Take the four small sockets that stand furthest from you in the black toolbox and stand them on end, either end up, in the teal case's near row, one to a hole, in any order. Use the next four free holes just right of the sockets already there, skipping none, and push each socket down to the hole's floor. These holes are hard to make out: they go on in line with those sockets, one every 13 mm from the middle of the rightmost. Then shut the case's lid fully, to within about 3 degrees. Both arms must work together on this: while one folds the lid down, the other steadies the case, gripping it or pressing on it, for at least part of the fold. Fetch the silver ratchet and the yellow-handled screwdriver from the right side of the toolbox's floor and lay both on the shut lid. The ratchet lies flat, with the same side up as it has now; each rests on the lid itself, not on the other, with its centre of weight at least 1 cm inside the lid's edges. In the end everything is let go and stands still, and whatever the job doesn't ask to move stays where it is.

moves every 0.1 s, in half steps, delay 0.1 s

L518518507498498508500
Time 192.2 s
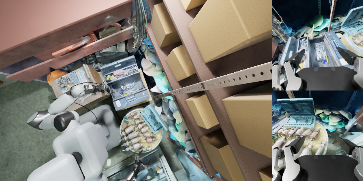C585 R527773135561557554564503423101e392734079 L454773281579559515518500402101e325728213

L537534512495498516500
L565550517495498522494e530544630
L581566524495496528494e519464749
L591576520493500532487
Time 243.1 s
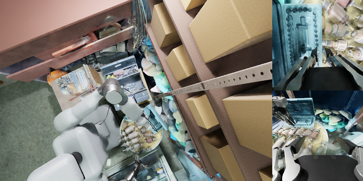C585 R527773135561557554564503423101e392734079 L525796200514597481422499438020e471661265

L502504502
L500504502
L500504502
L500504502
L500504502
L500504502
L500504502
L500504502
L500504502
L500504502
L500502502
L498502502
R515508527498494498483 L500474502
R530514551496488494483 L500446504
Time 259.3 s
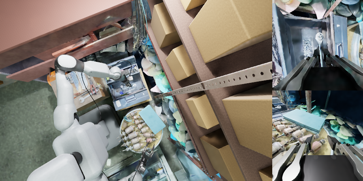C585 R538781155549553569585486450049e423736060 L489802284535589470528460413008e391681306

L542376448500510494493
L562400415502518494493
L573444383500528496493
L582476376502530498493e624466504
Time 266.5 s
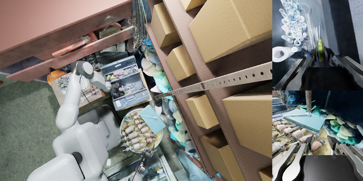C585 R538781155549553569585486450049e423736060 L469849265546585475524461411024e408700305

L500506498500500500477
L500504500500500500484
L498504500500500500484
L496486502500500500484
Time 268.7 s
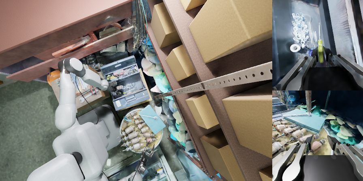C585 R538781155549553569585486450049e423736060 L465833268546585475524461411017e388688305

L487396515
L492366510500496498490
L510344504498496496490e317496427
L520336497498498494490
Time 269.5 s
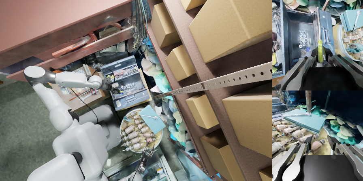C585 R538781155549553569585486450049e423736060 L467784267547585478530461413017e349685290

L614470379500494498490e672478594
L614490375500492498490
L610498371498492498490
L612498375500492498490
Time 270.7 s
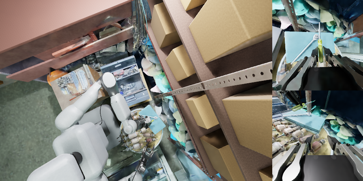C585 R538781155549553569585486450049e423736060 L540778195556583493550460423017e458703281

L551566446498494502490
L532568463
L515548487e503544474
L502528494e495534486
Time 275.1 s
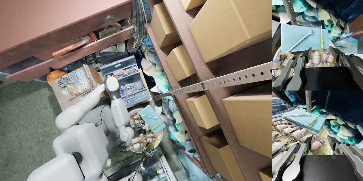C585 R538781155549553569585486450049e423736060 L531771191556583495553460425060e460707278

hold
hold
hold
hold
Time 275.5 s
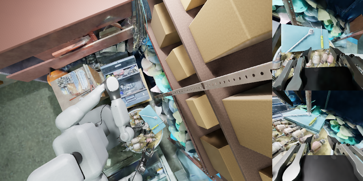C585 R538781155549553569585486450049e423736060 L531771191556583495553459425060e460706279

hold
hold
hold
hold
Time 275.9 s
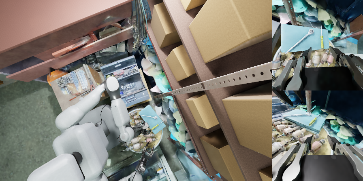C585 R538781155549553569585486450049e423736060 L531771191556583494553459425060e460706279

hold
hold
hold
hold
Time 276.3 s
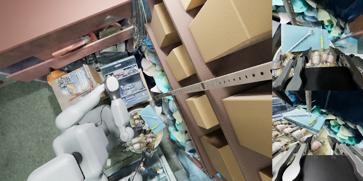C585 R538781155549553569585486450049e423736060 L531771191556583494553459425060e460706279

done
